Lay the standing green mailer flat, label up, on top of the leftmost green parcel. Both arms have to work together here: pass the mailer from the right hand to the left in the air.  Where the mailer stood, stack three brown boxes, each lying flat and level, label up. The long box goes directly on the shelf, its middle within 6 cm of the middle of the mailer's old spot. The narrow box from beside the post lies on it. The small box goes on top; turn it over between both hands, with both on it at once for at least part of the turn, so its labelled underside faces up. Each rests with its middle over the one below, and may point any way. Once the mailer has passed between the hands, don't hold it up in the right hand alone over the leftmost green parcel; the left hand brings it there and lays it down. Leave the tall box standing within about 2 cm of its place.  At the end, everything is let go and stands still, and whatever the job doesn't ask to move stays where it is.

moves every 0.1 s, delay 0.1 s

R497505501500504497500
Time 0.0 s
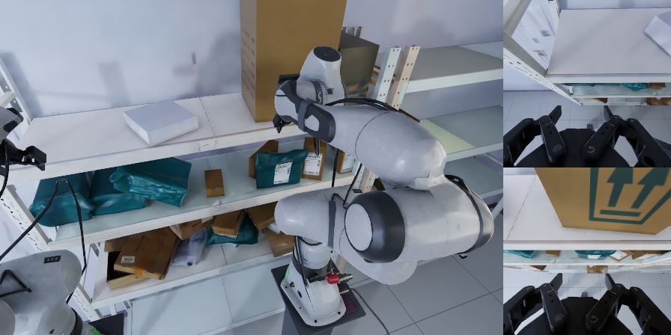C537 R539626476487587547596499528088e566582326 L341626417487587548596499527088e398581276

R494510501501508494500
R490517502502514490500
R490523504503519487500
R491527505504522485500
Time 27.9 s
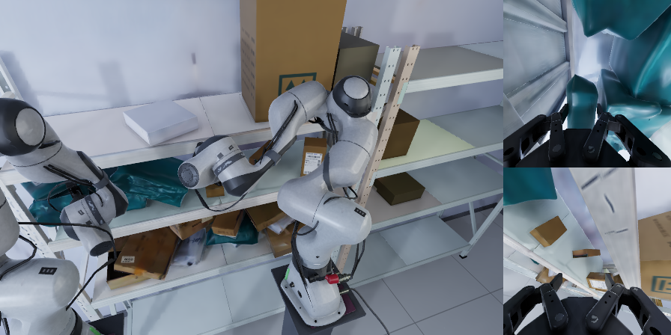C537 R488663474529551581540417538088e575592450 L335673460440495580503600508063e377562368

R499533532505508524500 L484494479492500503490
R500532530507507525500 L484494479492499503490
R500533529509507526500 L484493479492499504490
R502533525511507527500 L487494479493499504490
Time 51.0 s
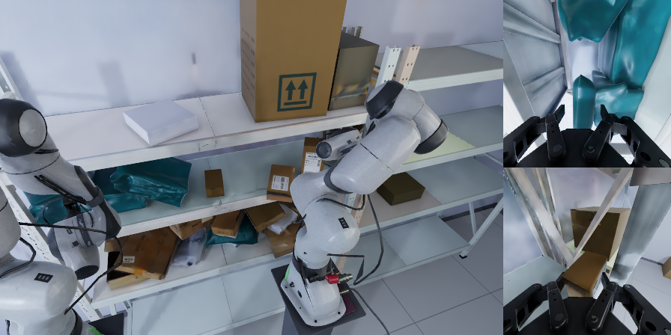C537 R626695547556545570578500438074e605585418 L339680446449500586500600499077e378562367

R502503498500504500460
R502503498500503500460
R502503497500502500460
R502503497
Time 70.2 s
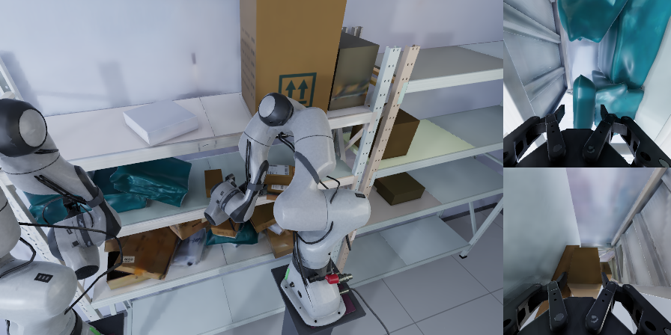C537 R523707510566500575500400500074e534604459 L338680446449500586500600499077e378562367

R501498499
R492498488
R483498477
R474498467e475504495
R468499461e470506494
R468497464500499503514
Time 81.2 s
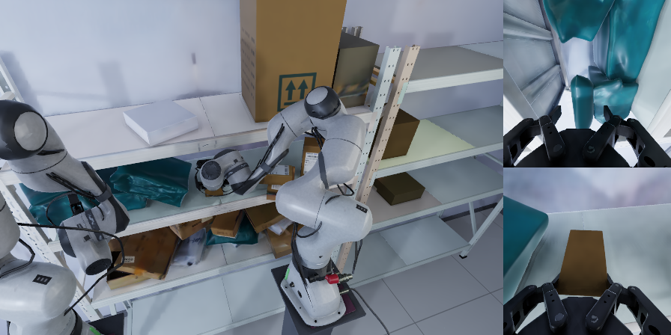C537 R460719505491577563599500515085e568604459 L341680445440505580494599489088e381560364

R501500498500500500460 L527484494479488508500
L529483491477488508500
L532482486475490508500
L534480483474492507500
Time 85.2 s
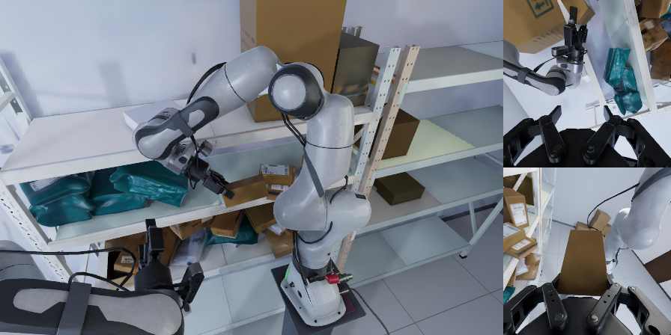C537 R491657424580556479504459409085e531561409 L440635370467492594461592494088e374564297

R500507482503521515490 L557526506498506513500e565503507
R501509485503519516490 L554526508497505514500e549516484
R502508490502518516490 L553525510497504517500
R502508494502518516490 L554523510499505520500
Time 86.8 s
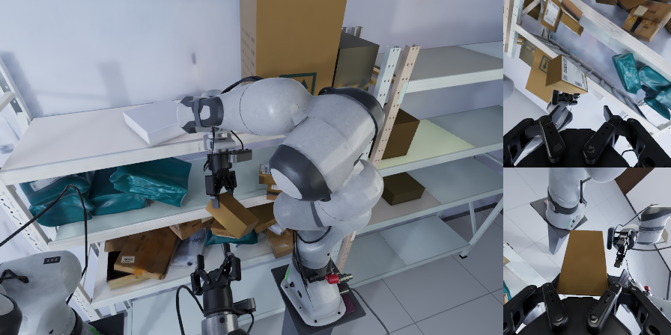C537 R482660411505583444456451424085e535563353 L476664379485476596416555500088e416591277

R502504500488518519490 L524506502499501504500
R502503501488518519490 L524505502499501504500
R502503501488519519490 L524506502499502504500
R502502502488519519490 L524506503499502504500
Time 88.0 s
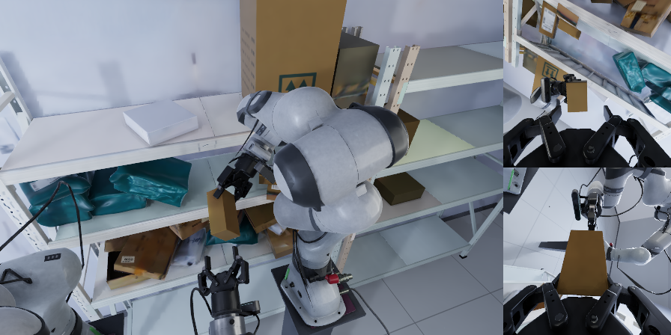C537 R479658414443560444456420459085e538565347 L481669381486473595411546500088e422599275

R504503498496500501490 L518498500
R504503498496500502490 L516498500
R503501498496499501490 L512497501
R501500498497499501490 L507497501
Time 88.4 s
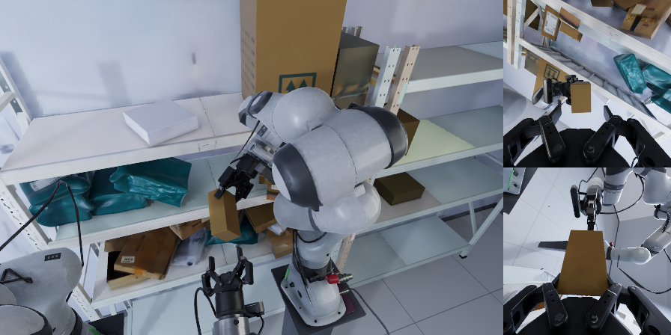C537 R480659414442559444456419461085e538565348 L484669381487474596411546501088e422599276

L502498501
hold
hold
hold
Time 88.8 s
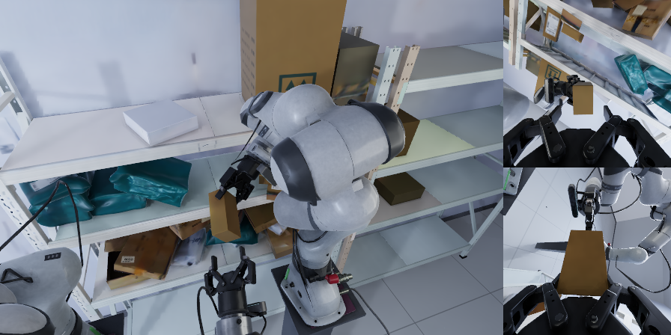C537 R481659414442557442457418463085e537564349 L486669381488475596411546501088e423599276

hold
hold
hold
hold
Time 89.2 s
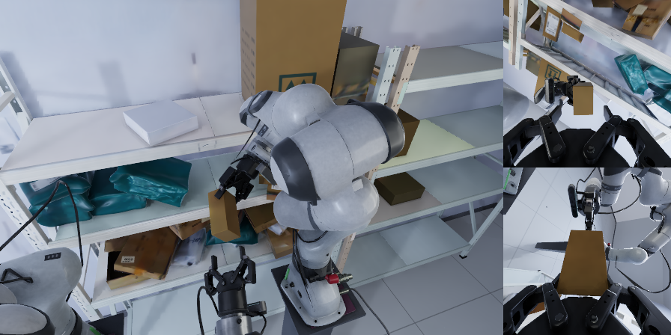C537 R480659414442557442457418462085e537564350 L486669381488474596411546501088e423599276

hold
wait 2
L497494508500502501500
L496489517499504501500
L494487526498504501500
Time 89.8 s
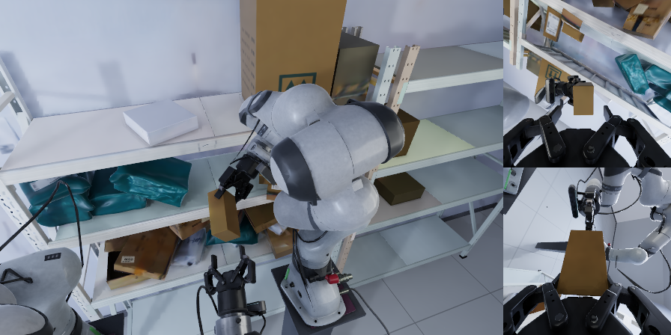C537 R480659414442557442457418462085e537564350 L486668382489474596411545502088e422598276

L492488531497503500500
L490491531497501499500
L490493530496501498500
L492497525496500497500
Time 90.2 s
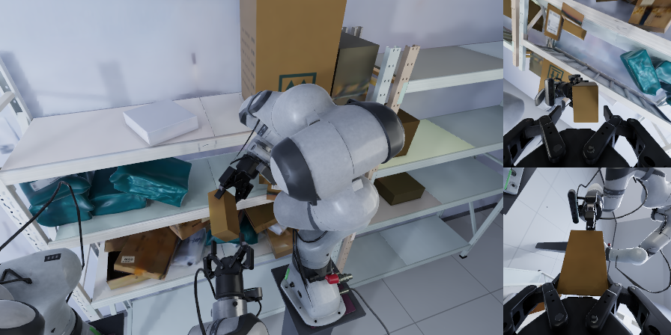C537 R480659414442557442457418462085e537564350 L485664391493472596410542505088e422597277

L493499521496500497500e503489511
L495502514497500497500e503491509
L496503509497500497500
L497504504498500497500
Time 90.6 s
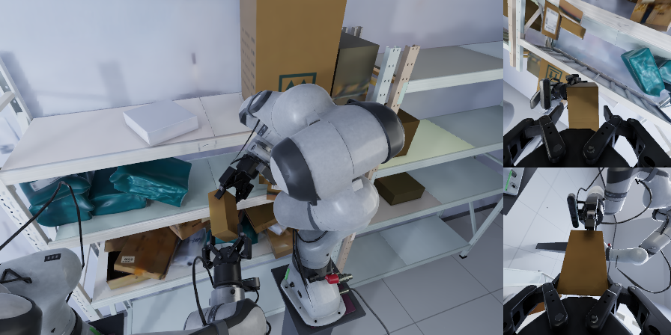C537 R480659414442557442457418462085e537564350 L484662397493474596409542505088e422596278

L498505503498500497500
L498504503498500496460
L498504503498500496460
L498504503498500497460
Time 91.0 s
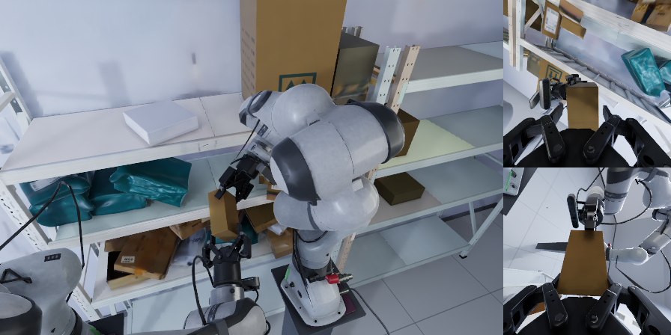C537 R480659414442557442457418462085e537564350 L484662397493474596410543505081e422595278

L498504502498499498460
L498504501498499499460
L501502500499500500460
R499500498 L500501499499500500460
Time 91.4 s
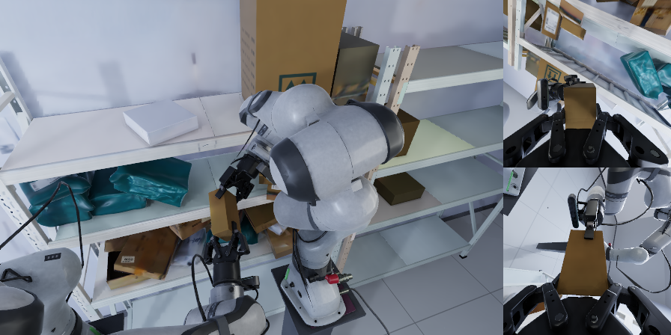C537 R481659414442558442456419462085e537564349 L484663398493475597411545505058e422594279

R499500498 L500501499500500500460
R498500498
R498500498
R498500498
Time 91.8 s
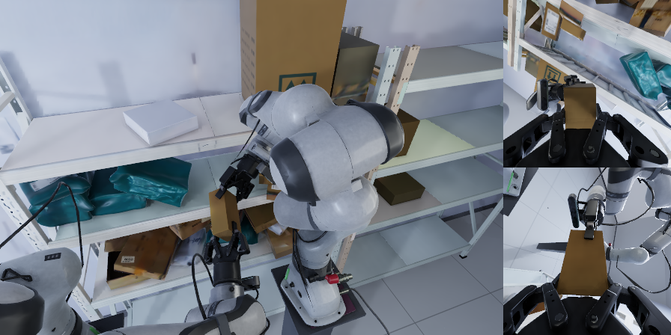C537 R481659414443558442456419462085e537564349 L484663398493476597411545504058e422593280

R498500498
R500500498500500506490 L500502499500500505490
R501501498500500510490 L501503499500500509490
R503502497500500518490 L502504499500500517490
R504502498499501524490 L503505499500500523490
R506502498499501528490 L503505499500500527490
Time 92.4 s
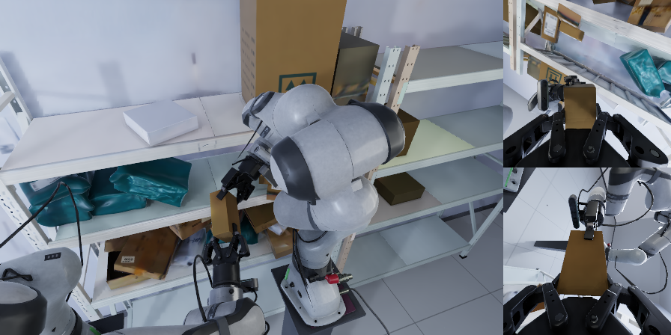C537 R481660413439555442462416461085e537563351 L484664397495475597408538505057e423594280

R506502498498501530490e503481547 L503505499500500528490
R506502498498501531490 L503504499500500529490
R506502499498502531490 L503504499500500529490e494499495
R506502499498502531490 L503504500500500529490e492498495
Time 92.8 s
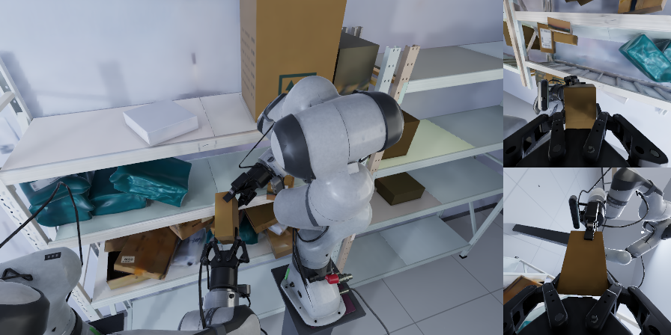C537 R484661413428539443484410459085e539560360 L485666396502473596401513506057e423594280

R506503499498502531490 L503504500500501529490
R506503499497502532490 L503504499499501529490
R507503498497501532490 L503504498499501530490
R509503497497500532490 L504504497499501530490
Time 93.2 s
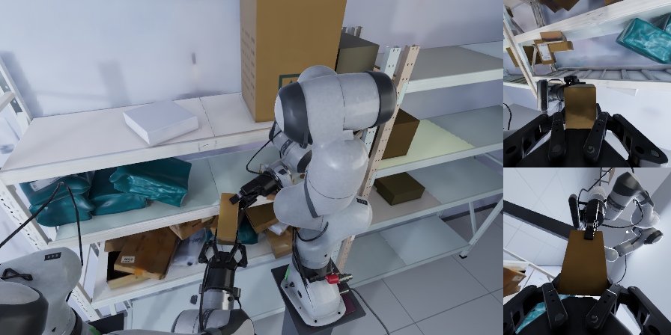C537 R485662413419519445508410458085e542556378 L485668396509473596401487506057e422593280

R509503497497500531490 L505503497499501530490
R509504497497499531490 L505503498499501530490
R509504497498499531490 L505504498499501530490e488492497
R510505497498499532490 L505504498499501530490e487492497
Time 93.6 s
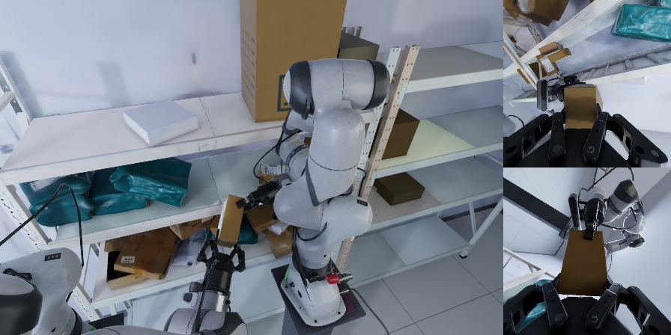C537 R487664412416498446531415457085e549557403 L486669396517475595408462506057e421590281

R510505497498499531490 L506504498499501530490
R508504498498499524490 L505503498499501523490
R508504497498499524490 L505503498499501523490
R509503497498500525490 L506502497500501524490
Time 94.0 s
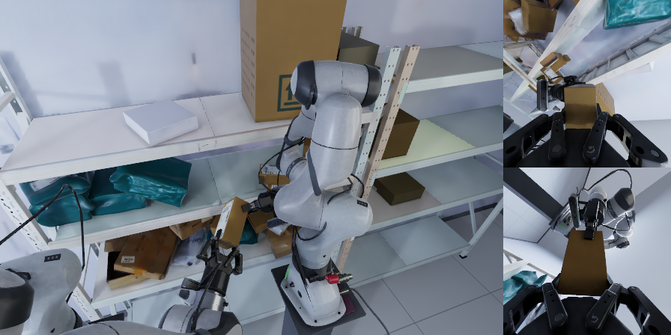C537 R489666412419478445550425456085e557565426 L486671395522479595419441506057e419588282

R508501497498500521490 L506500497500501520490
R509502496498500521490 L506501497499501520490
R509502496498500522490 L506501497499501521490
R507501496499500518490 L505500497499501517490
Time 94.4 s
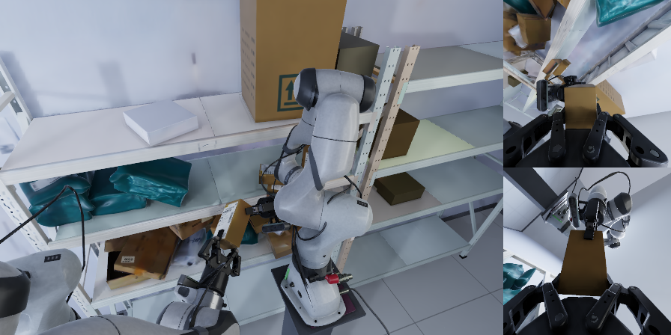C537 R490667411424465445562435456085e561575439 L487671395525482595431428505057e418586283

R505500496498500513490 L504500497499501512490
R504499496498500509490 L503499497499501508490
R503497496499499506490 L502498497500501505490
R503496496500499505490 L503497497500501504490
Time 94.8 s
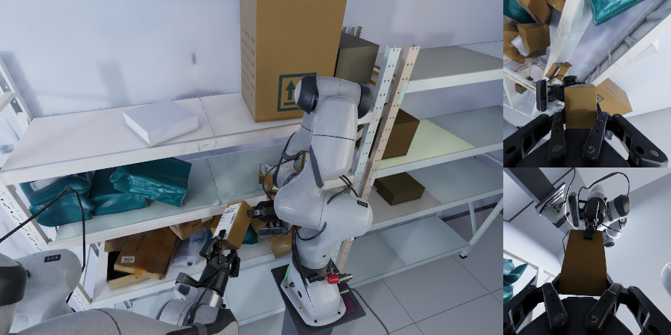C537 R491668411428457446568441456085e563582446 L487672395527485595438422506057e417584284

R503496496500499504490 L503497497500501504490
R503496496500499503490 L503498497500501503490
R503498497 L502499498
R502499497
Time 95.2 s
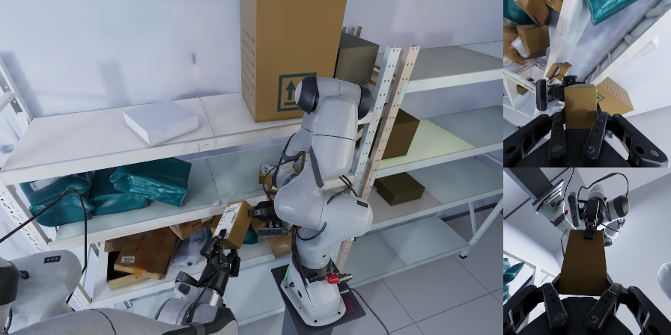C537 R492667411429454446570443456085e564583447 L488671395528486595440420506057e416583284

R501500498 L500502500
L500502501
L500502501
L499502501
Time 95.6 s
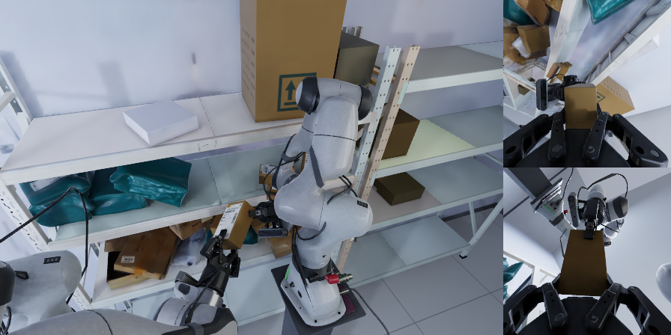C537 R492667411430454446570444457085e564584447 L488671394528486595441420506057e415583283

L499502501
L500502501
L500502501
L500502501
L500502500
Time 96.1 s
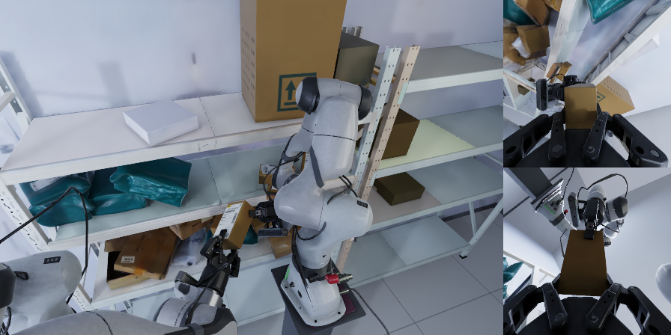C537 R492667411430454446571444456085e564584447 L488671394528486595441420506057e415584283

hold
hold
hold
R500500499500500500514
hold
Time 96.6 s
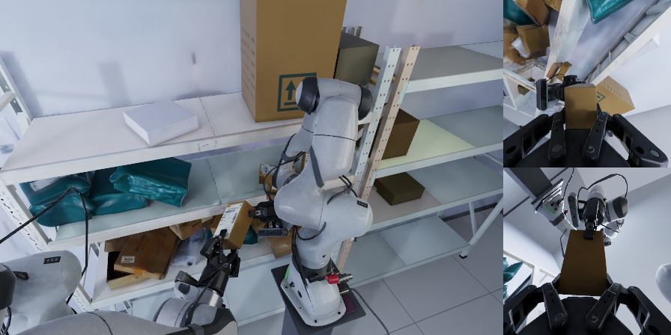C537 R492667411430454446571444456085e564584447 L488671394528486595441420506057e415584283

hold
hold
L498494502
R500502502 L498493503
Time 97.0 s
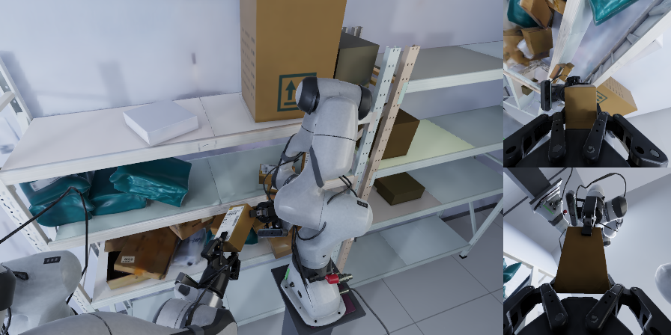C537 R492667410430453445571445457088e564584447 L488673394529488595442419508057e415584283

R500502502 L498493503
R500502502 L498493503
R500502502 L498493503
R500502502 L498493503
R500502502 L499495502
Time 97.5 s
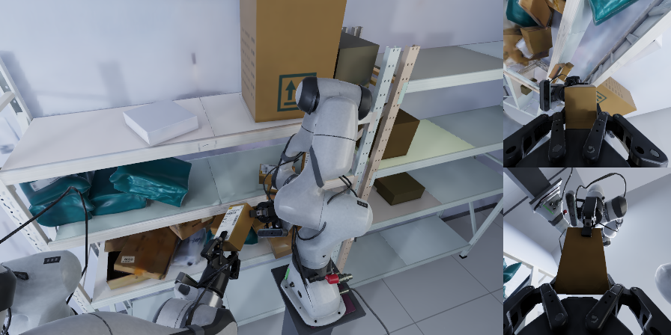C537 R492667410431453445571445457088e564584447 L488672394529488595441420507057e415584283

R500503503 L500497500
R500503503 L500498499
R500503503 L501499498
R507508509 L501500498
